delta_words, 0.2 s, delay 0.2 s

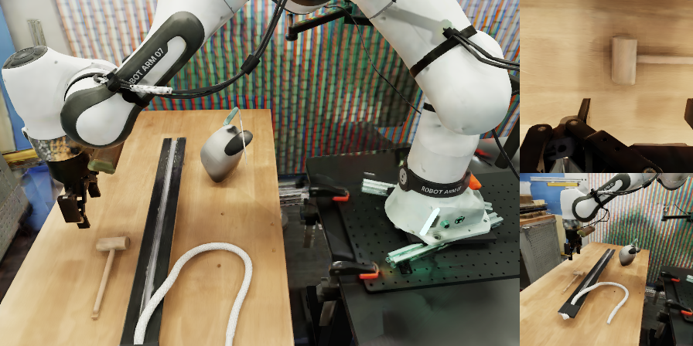R -359 579 552, 1 100 0, 9 0 -100, 84. Camera 707, 0 65 76, 100 0 0

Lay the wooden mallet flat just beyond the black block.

R left 2 up 2 away 1 tipaway 0
